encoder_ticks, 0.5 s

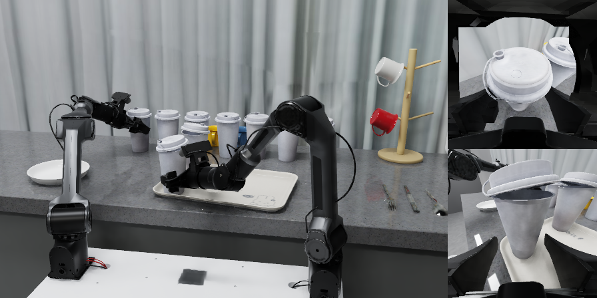R joints 68 97 -42 24 -41 -14, 246 98 61, 62 75 -23, 77 -64 0, 89. L joints 19 139 -130 -64 57 75, 616 351 92, 72 -49 -48, -56 -83 1, 96. Camera -910 -228 513, 94 16 -30, 17 -99 0
2825,3154,1572,2327,1586,1893,89,2264,3634,567,1322,2699,2898,96

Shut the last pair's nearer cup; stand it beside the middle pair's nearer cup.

2811,3194,1512,2318,1590,1892,90,2329,3440,833,1305,2714,2953,62
